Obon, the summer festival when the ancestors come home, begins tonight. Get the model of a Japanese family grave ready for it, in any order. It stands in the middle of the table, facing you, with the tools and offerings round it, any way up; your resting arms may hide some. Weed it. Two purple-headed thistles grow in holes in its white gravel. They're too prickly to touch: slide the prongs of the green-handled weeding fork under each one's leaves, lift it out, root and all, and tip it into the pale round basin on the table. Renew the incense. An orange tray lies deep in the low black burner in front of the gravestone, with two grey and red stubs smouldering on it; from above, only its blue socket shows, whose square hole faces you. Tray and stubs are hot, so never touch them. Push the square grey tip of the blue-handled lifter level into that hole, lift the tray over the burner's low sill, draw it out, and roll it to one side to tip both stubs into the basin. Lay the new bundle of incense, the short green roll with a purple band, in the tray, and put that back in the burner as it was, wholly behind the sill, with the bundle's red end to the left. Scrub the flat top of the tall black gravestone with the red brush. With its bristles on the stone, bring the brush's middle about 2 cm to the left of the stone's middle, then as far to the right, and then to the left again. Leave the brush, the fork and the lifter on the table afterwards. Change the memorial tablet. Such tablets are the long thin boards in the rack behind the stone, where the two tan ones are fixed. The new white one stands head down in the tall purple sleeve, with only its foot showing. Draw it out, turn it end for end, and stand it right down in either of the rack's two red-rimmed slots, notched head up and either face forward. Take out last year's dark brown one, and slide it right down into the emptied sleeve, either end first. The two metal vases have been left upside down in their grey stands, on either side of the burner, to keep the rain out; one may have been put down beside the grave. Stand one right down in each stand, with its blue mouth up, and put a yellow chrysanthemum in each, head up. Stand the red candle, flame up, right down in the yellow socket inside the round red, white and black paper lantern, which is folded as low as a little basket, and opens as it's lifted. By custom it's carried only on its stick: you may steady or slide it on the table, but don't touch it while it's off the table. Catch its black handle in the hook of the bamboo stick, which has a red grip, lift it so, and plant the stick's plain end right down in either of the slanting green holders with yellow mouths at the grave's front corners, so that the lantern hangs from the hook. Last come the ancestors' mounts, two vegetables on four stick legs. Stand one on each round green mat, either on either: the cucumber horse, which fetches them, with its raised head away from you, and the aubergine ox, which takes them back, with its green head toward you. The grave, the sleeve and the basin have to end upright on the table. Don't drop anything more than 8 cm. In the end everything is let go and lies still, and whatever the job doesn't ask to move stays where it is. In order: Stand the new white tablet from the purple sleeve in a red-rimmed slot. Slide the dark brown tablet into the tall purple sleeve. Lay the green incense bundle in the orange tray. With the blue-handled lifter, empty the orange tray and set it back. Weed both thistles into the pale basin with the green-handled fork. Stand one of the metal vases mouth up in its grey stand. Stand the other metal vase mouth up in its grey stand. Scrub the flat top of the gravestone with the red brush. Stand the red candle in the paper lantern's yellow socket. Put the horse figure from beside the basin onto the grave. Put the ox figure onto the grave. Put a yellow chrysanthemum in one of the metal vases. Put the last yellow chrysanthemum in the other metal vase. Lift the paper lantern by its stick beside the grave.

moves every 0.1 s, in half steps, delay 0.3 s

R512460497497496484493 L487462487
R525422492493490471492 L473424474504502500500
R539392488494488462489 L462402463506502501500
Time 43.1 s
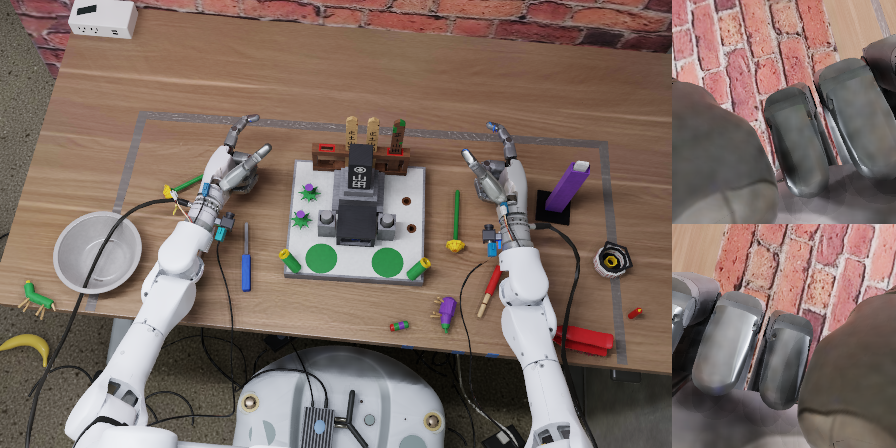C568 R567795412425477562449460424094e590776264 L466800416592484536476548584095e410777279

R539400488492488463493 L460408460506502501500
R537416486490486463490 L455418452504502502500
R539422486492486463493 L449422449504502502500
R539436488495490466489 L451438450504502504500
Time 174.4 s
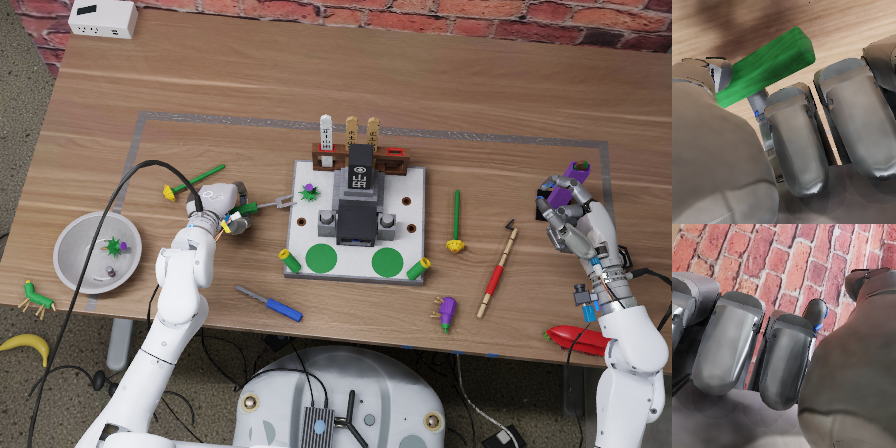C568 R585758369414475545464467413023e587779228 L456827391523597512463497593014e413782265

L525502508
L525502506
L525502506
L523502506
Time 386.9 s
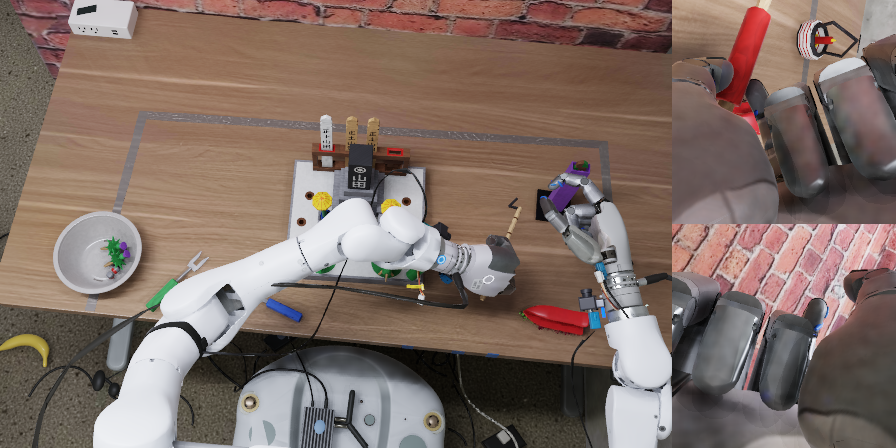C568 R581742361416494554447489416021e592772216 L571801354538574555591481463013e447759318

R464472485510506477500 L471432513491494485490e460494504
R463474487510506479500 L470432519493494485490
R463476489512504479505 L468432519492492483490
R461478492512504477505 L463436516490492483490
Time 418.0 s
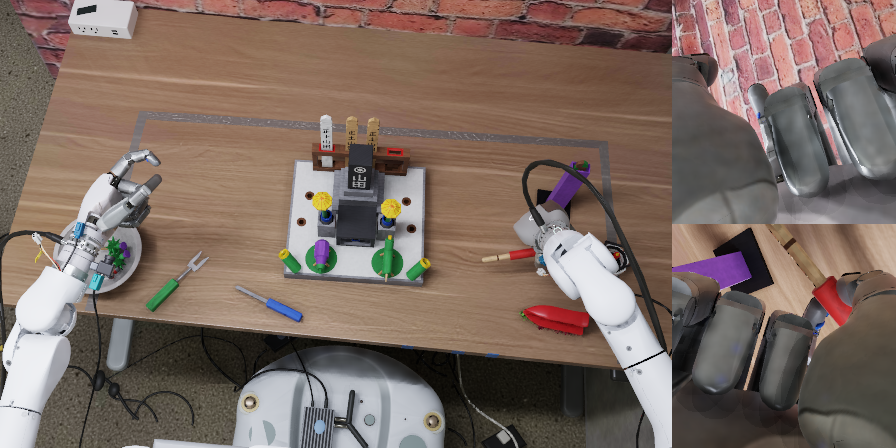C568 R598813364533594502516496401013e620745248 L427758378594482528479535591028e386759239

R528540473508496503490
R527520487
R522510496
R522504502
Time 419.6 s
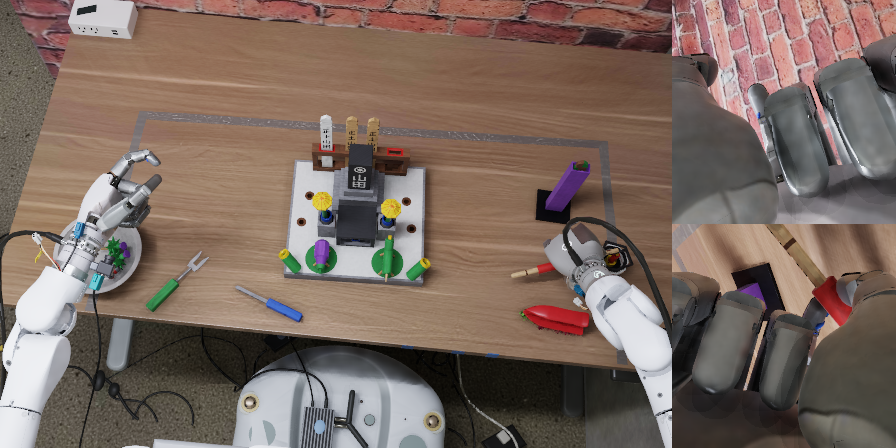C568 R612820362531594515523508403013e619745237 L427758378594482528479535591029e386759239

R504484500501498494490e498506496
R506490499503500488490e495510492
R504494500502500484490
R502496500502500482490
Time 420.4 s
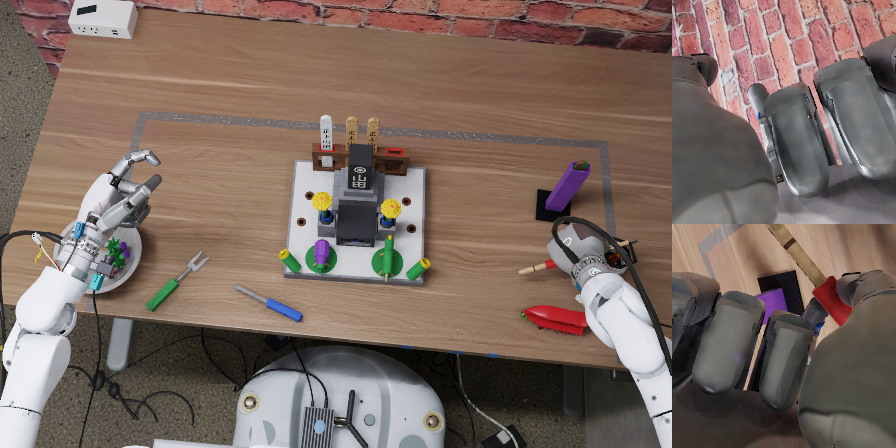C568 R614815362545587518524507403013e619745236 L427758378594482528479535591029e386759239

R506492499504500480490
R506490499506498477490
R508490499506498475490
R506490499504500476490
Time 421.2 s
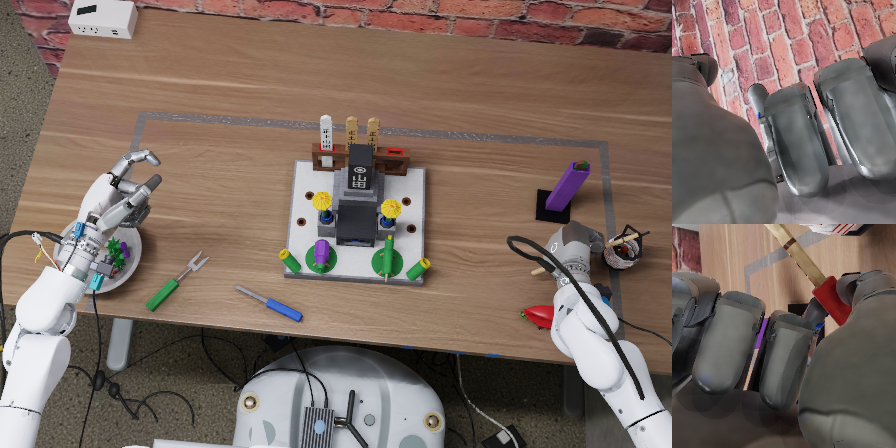C568 R618811363571567523526505404013e619746236 L427758378594482528479535591029e386759239

R511470505506500475490
R504482504505500485490
R500496500
hold
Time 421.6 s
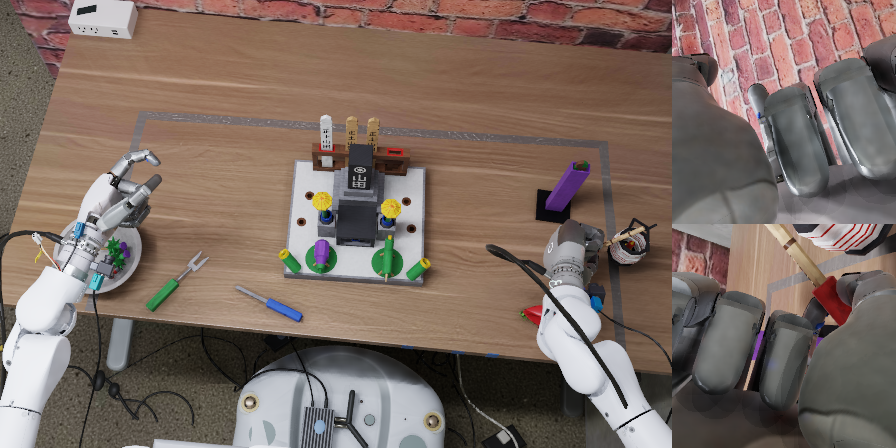C568 R621805363582552525527504404013e619747236 L427758378594482528479535591029e386759239

hold
hold
hold
R480488504500494500490
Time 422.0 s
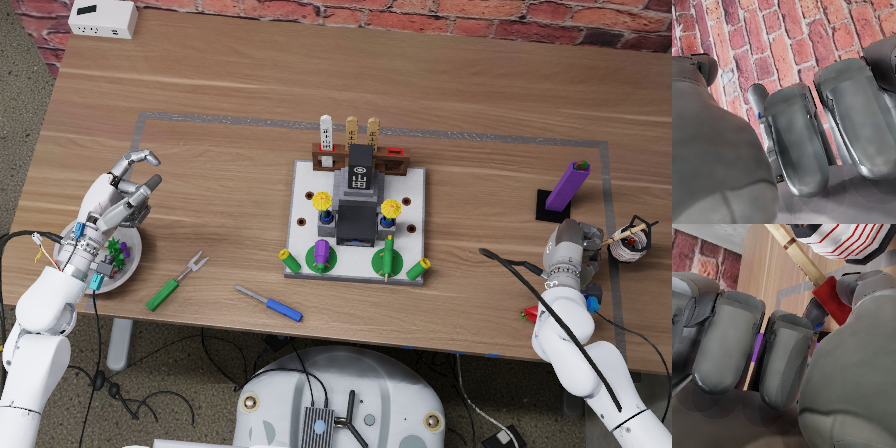C568 R621805363582551525527504404013e619747237 L427758378594482528479535591029e386759239

R459478508500490500490
R445476509500488500490
R443478509500488500490
R441482510500488500490e493518507
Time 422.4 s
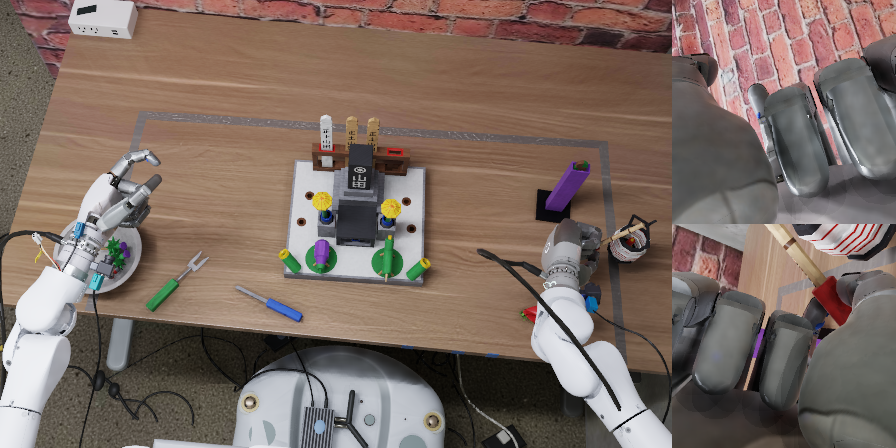C568 R617803364581551528530504405013e619746237 L427758378594482528479535591029e386759239

R441482512500490500490e491524509
R441486512500492502490
R441484514502490502490
R439486512502490502490
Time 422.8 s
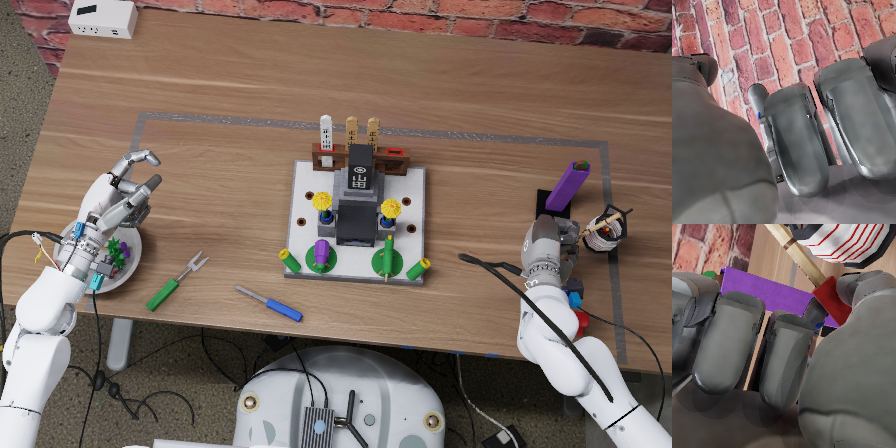C568 R604800365579551534538504407013e619748239 L427758378594482528479535591029e386759239

R439488512500492500490
R439490512500492500490
R437486514502490502490
R437488514502490502490
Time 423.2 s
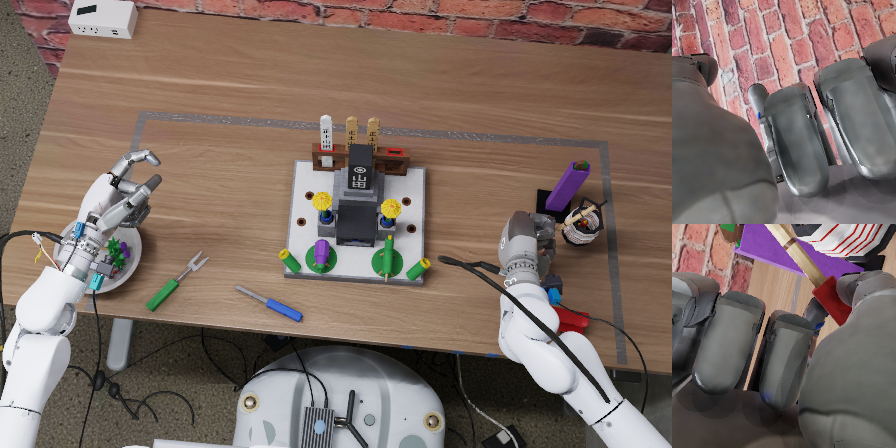C568 R595798367577552538542504409013e617751242 L427758378594482528479535591029e386759239

R439490512502490500490
R439492512500490500490
R437492512500490500490
R437490514502490502490
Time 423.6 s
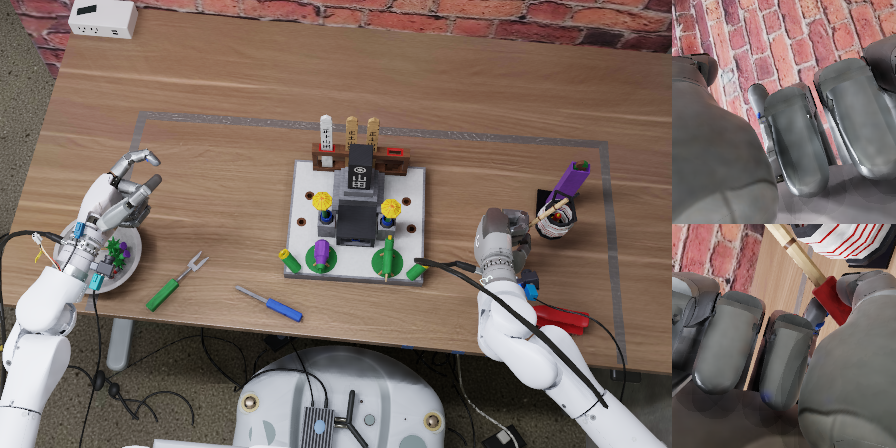C568 R583796369574551543548505412013e615755247 L427758378594482528479535591029e386759239

R441492512502490502490
R461496508500494500490
R469498507500494500490
R469498507500494500490
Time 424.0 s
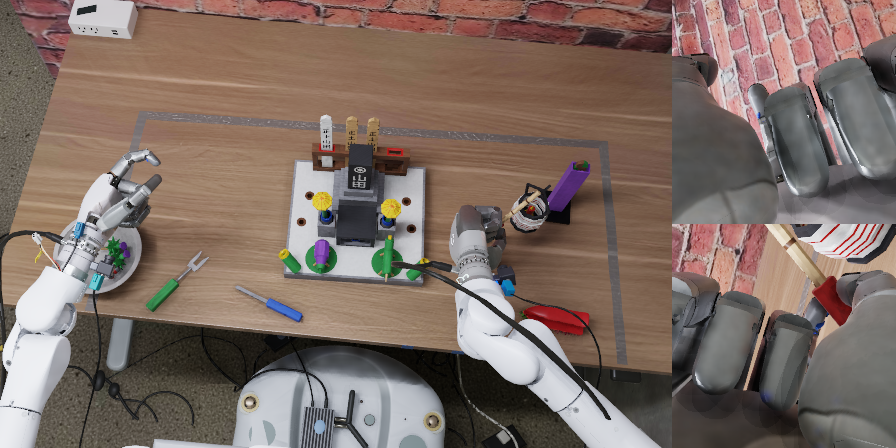C568 R571795371571551548554505416013e612759251 L427758378594482528479535591029e386759239

R468500505500494500490
R476500502500494502490
R482502500
R486506499
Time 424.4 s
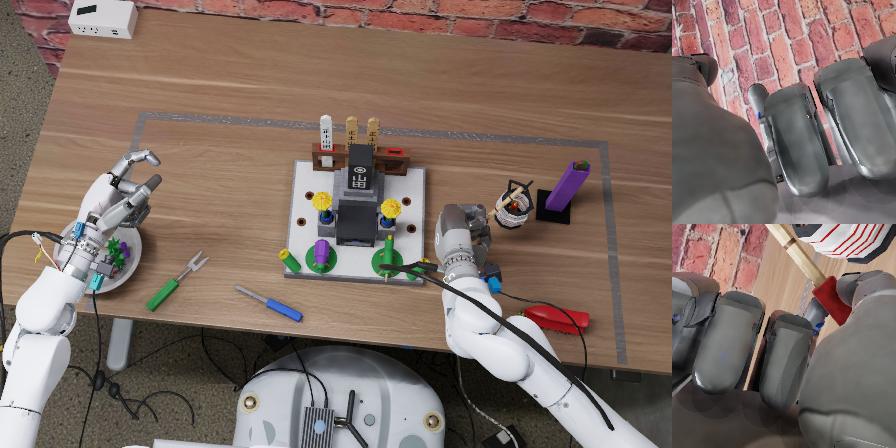C568 R565795372569551551557505418013e610762253 L427758378594482528479535591029e386759239

R486508497
R486508497500498500490
R486510499
R488508499
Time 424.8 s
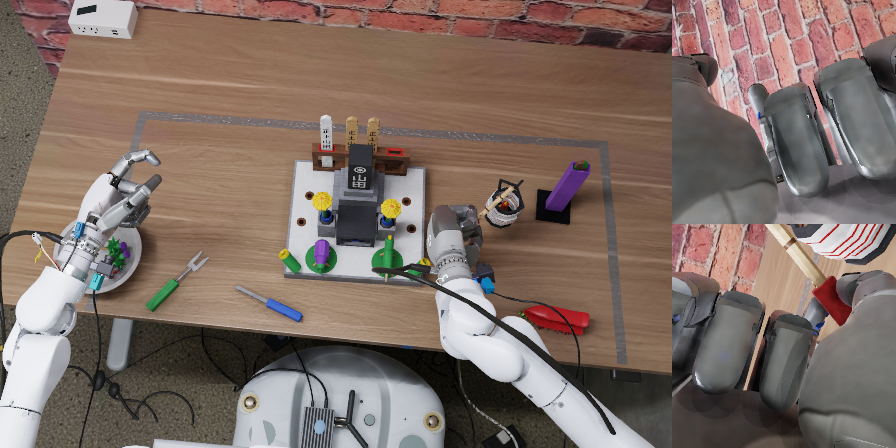C568 R562796372568552552558505419013e609763254 L427758378594482528479535591029e386759239

R494506501
R500502500
R502500502
hold
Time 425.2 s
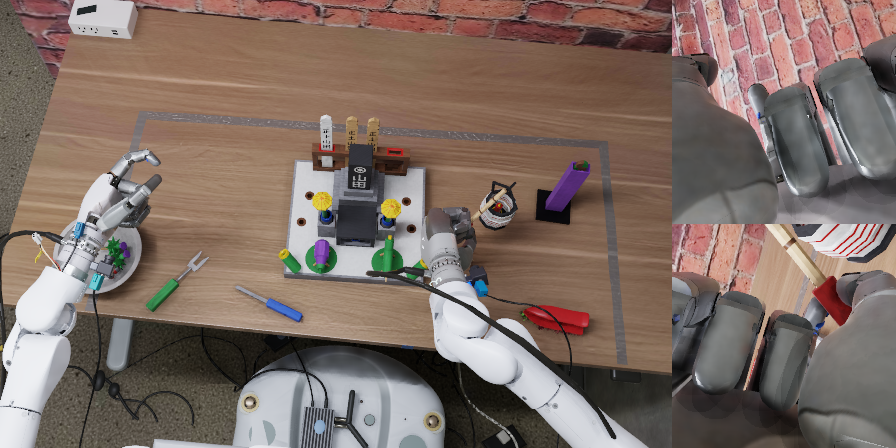C568 R560797371567552553559506419013e608764254 L427758378594482528479535591029e386759239

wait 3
R500508496
R497512492
R495516490
R491516491
R491516493
R489516493
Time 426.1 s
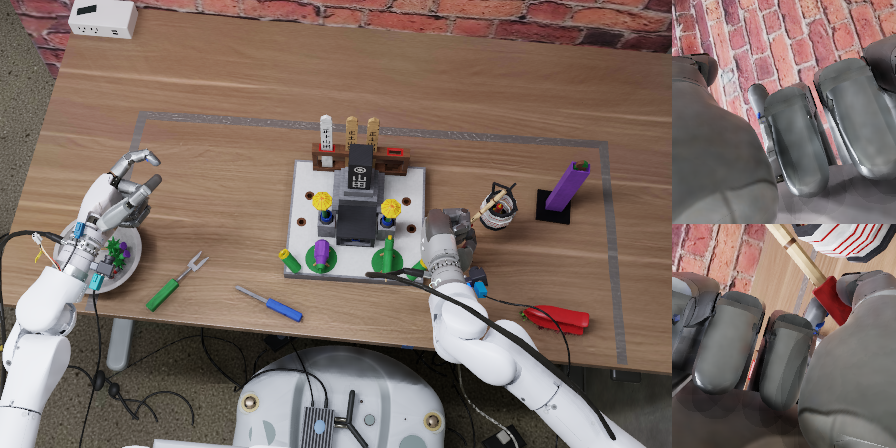C568 R560798371568551553559505419013e607765254 L427758378594482528479535591029e386759239

R489514493
R489514493
R489516493
R489518491
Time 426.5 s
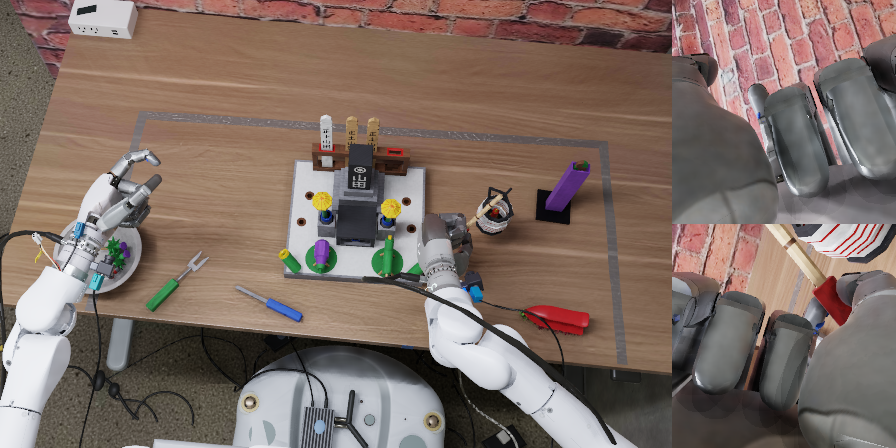C568 R559800370568551553559505419013e606766253 L427758378594482528479535591029e386759239

R489514493
R493508495
R496504496
R496504496
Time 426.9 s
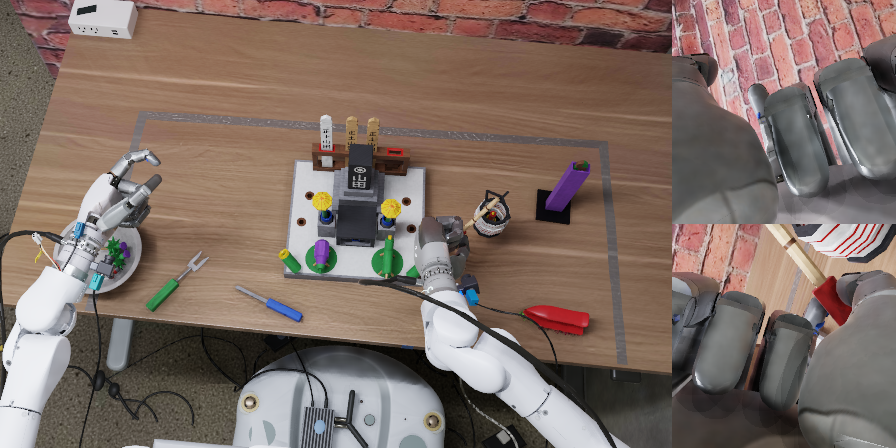C568 R558802369568551552558505419013e605767252 L427758378594482528479535591029e386759239

R496504496
R496504496
R496504496
R496504496
R496504496
R496502498
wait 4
R496506496
R493510495
R489516493
R489518493
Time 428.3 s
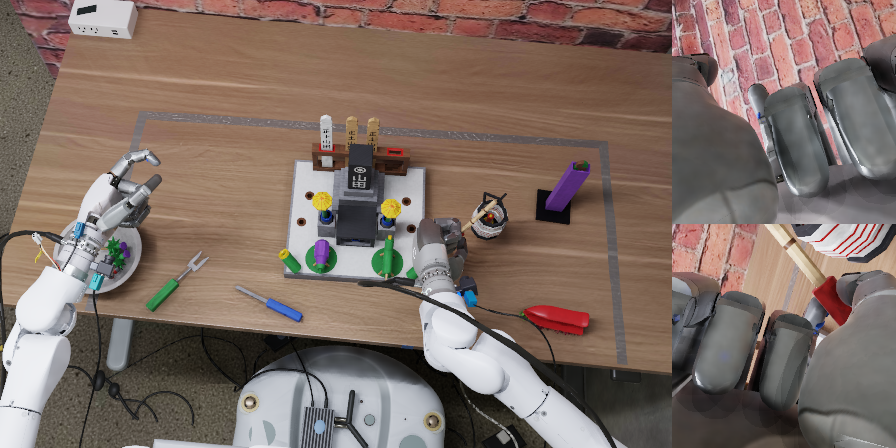C568 R557803369568551552559505419013e605767252 L427758378594482528479535591029e386759239

R493512495
R496510496
R494512497
R494512497
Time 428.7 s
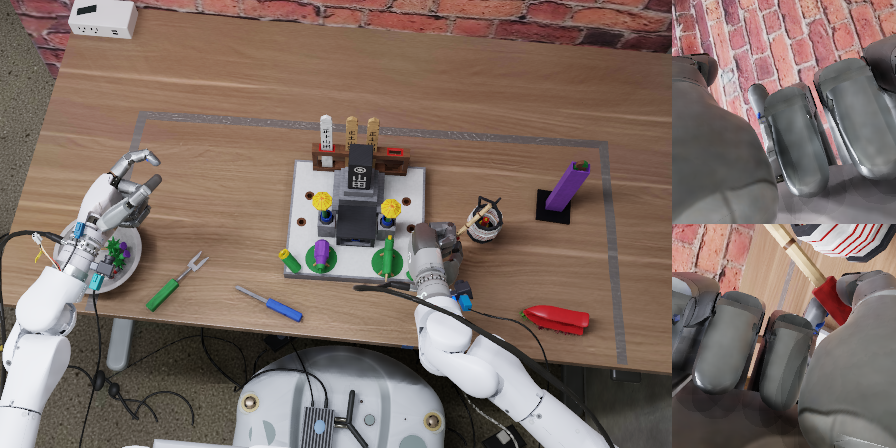C568 R555805367568552553559505419013e604768251 L427758378594482528479535591029e386759239

R496510496
R495510494
R496508496
R498508498
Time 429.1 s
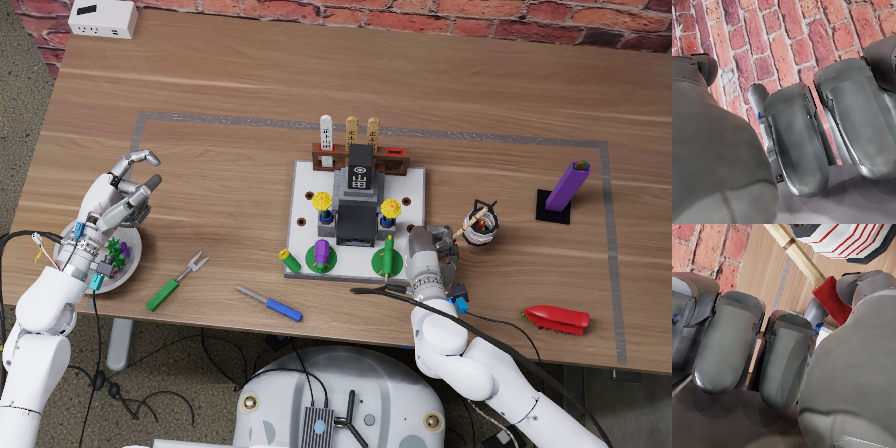C568 R554807367568551553559505419013e603769251 L427758378594482528479535591029e386759239

R498508498
R498506498
R500504498
R500504498
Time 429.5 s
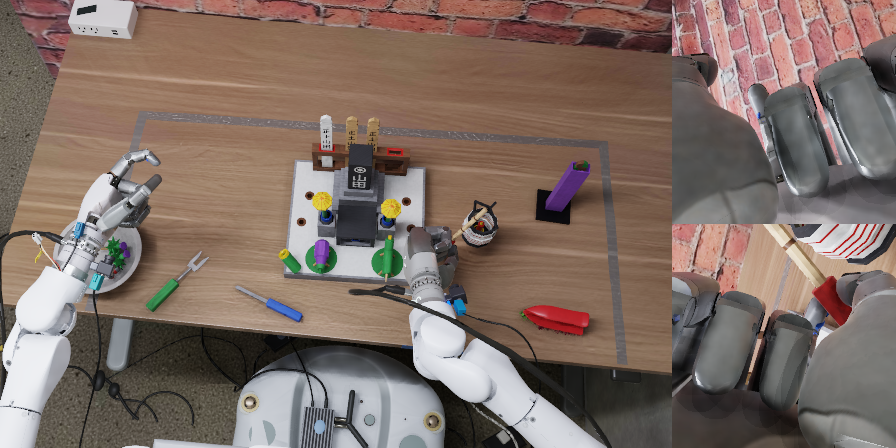C568 R553807367568551553558506419013e603770251 L427758378594482528479535591029e386759239

R500504498
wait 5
R498506498
R496508496
R496508496
R496506496
R498506498
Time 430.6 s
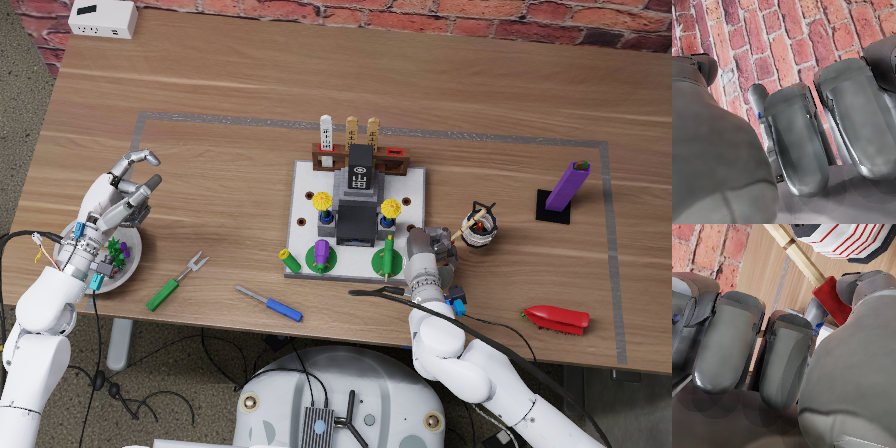C568 R553808366568551553558506419013e602770251 L427758378594482528479535591029e386759239

R498506498
R498506498
R498506498
R498506498
R498506496
R498506496
R498504498
R498504498
R498506498
R498506498
R498504498498498500521
R498504496498498500521
R498504496498498500514
R507494505
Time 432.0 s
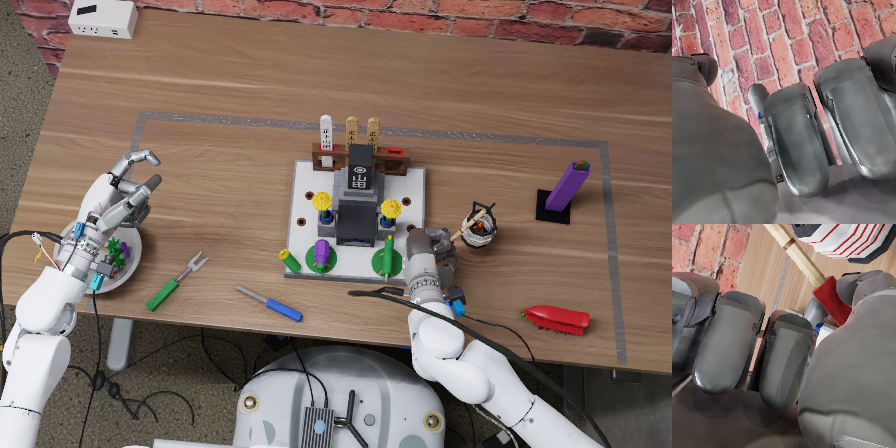C568 R553808366568551553558506419014e602770250 L427758378594482528479535591029e386759239

R507490507
R507490507
R507490507
R509490507
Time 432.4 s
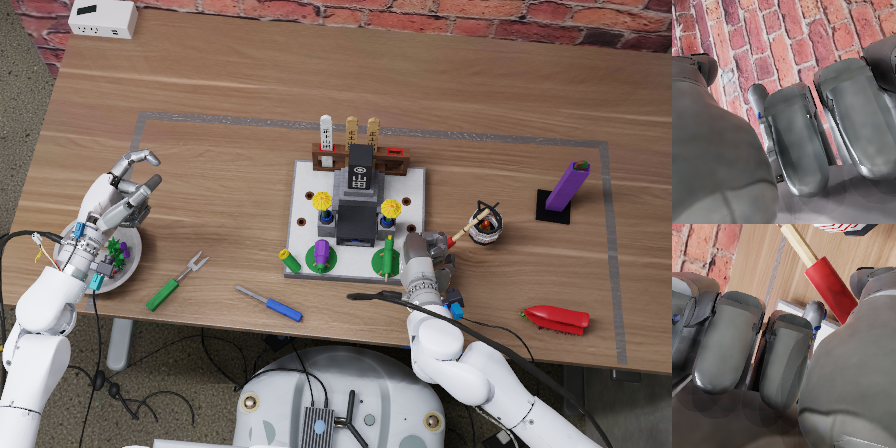C568 R552810365566553553560505420028e602770250 L427758378594482528479535591029e386759239

R509488507
R509488507
R509488507
R509488507
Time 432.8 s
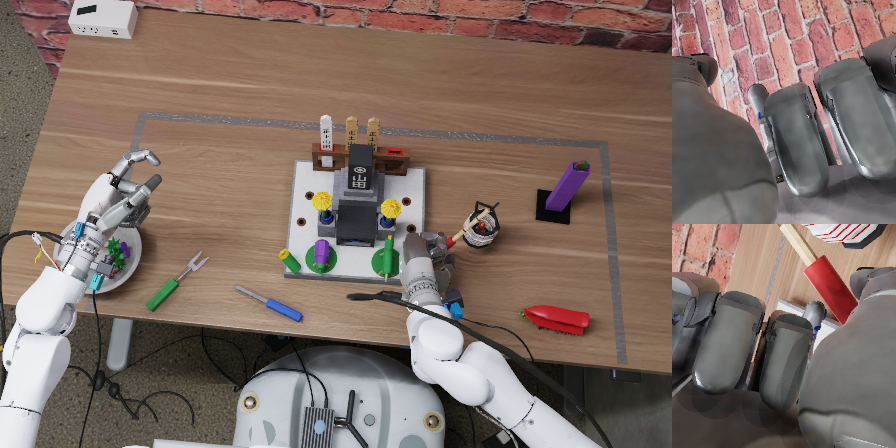C568 R552810365566553553560505420028e602770250 L427758378594482528479535591029e386759239

R509488507
R507490505
R503494506
R500496504
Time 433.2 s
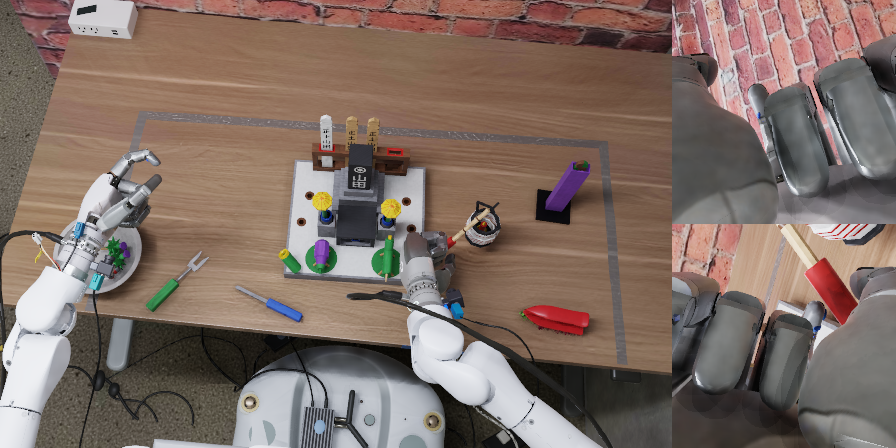C568 R552810365567553553559505420028e602770250 L427758378594482528479535591029e386759239

hold
hold
hold
R493492495
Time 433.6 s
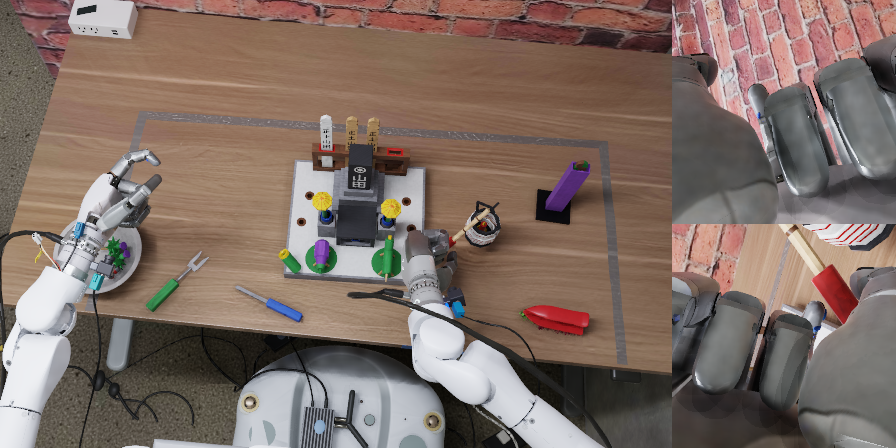C568 R553809366567552553559505420028e602770250 L427758378594482528479535591029e386759239

R487484489
R474470482
R466460477
R460454476
R459454474
R502438480
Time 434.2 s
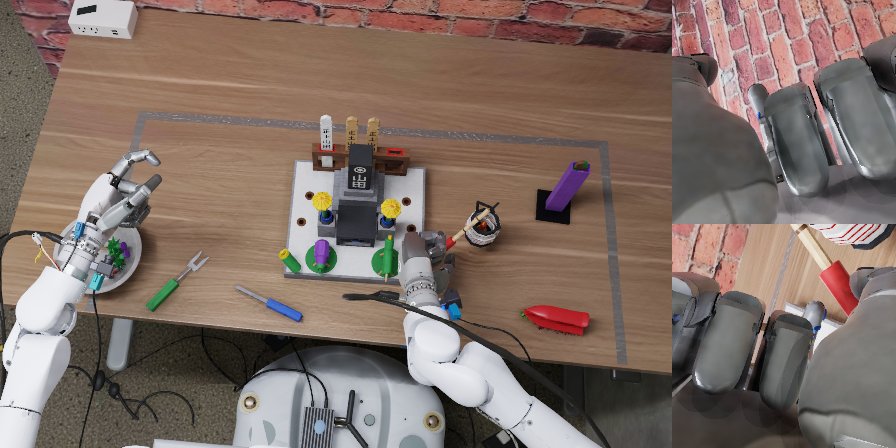C568 R549803362568552552559504419028e601771251 L427758378594482528479535591029e386759239

R545422486
R580408492e556448481
R581410490e556438473
R583416486
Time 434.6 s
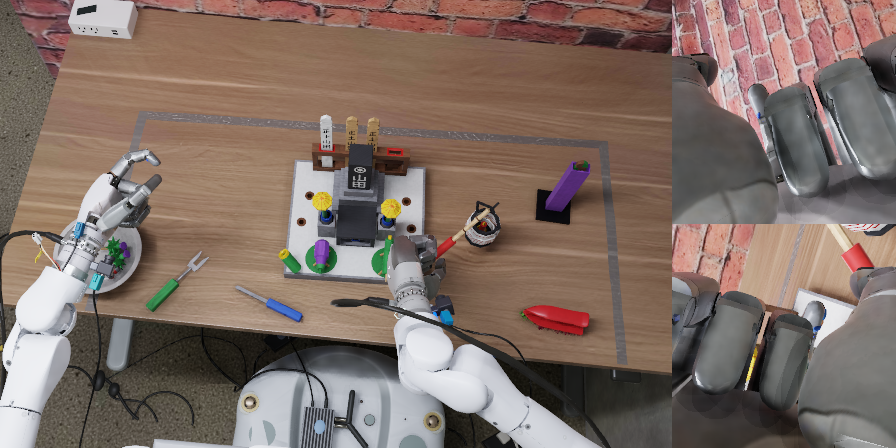C568 R549793358566553552560505420028e604768251 L427758378594482528479535591029e386759239

R587416486
R589420482
R590424477
R584444470
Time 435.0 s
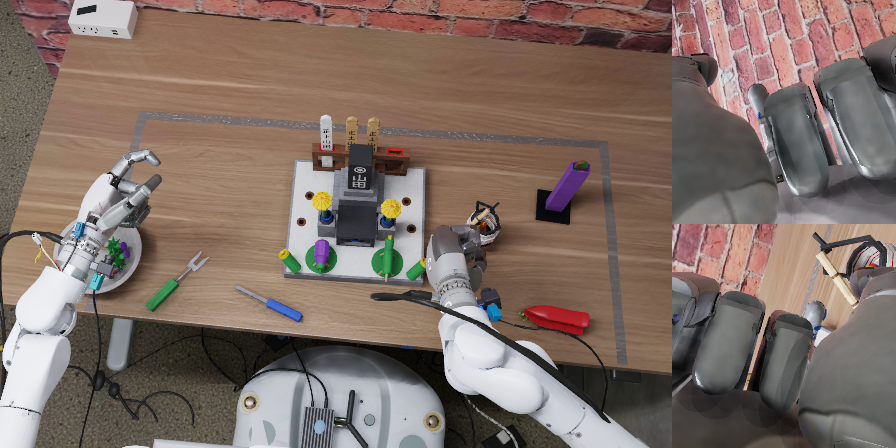C568 R566775355566553553560505420028e615755243 L427758378594482528479535591029e386759239

R575458469
R559474470
R541496466
R524516460
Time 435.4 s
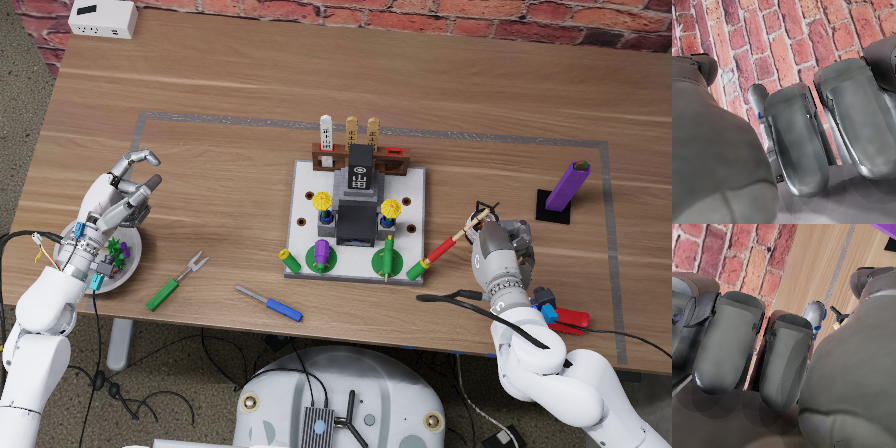C568 R580764350567552553560505420028e616749230 L427758378594482528479535591029e386759239

R509520469
R492522483
R481524492
R473528491
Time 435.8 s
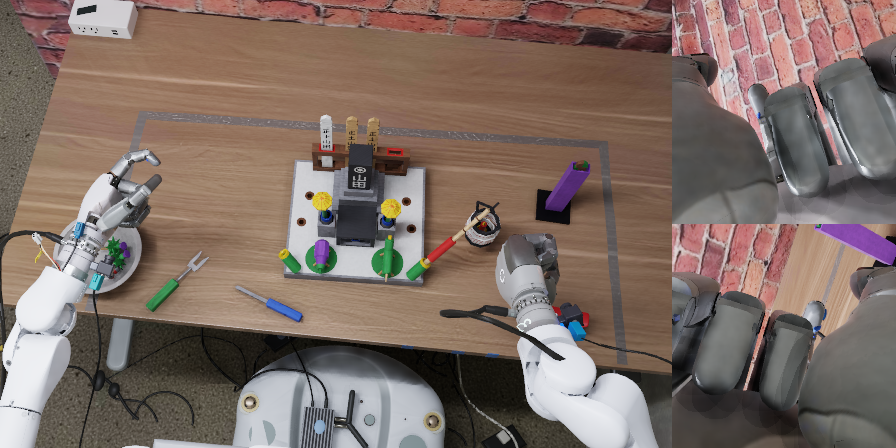C568 R585766345567552553559505420028e613752222 L427758378594482528479535591029e386759239

R477524492
R483518494
R485516493
R485514493
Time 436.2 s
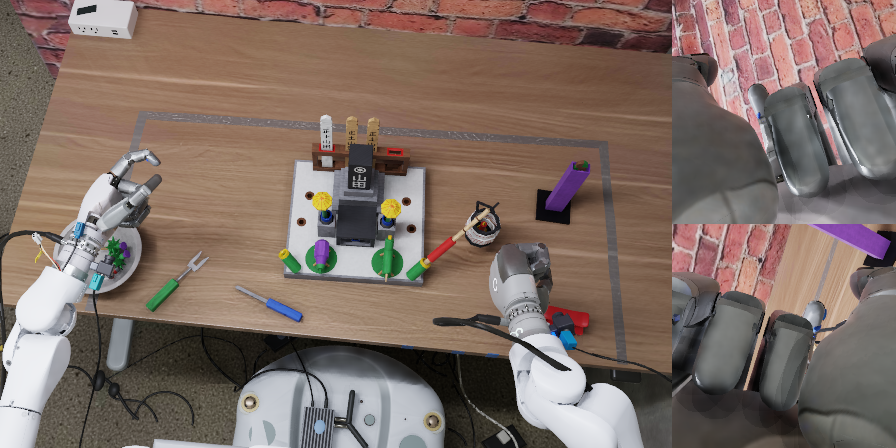C568 R582770344568551553559505420028e611754219 L427758378594482528479535591029e386759239

R485514495e501494494
R487512495e504492496
R489512495
R492508497
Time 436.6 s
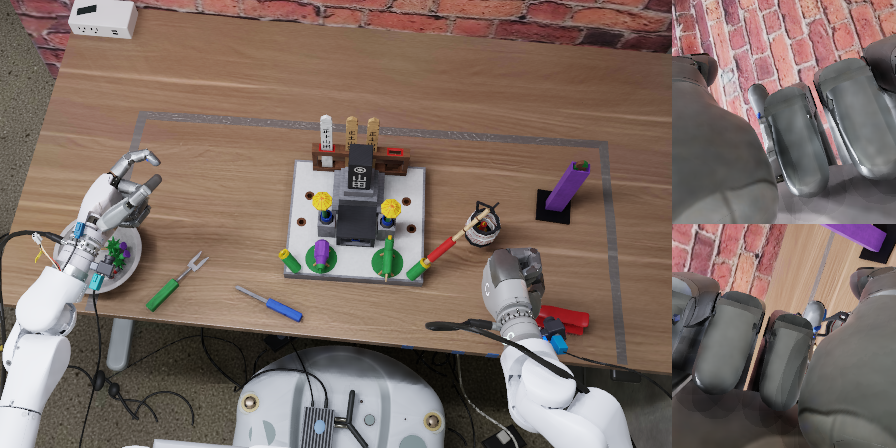C568 R580772343568552553559505419028e610754218 L427758378594482528479535591029e386759239

R494502499
hold
hold
hold
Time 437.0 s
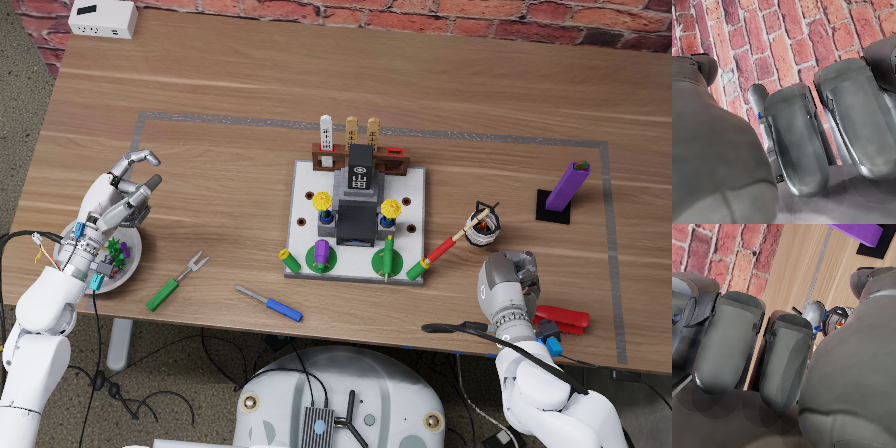C568 R579773342567552553559505419028e610754218 L427758378594482528479535591029e386759239

hold
hold
hold
hold
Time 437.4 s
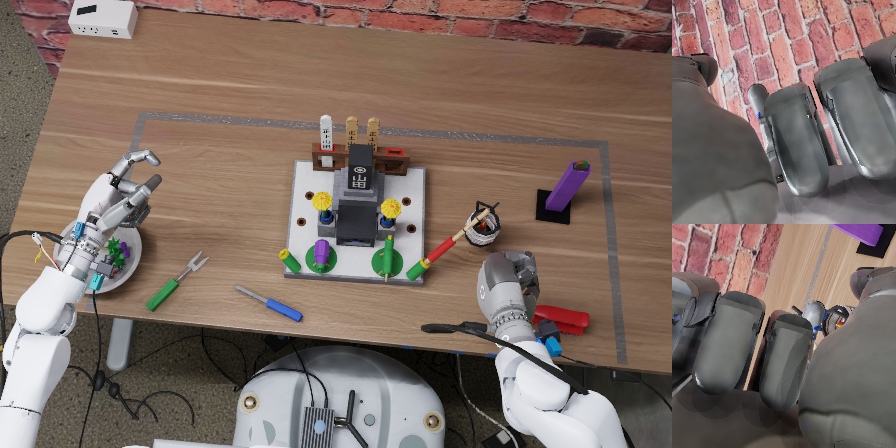C568 R578773342567552553559505420028e610754218 L427758378594482528479535591029e386759239

hold
hold
hold
hold
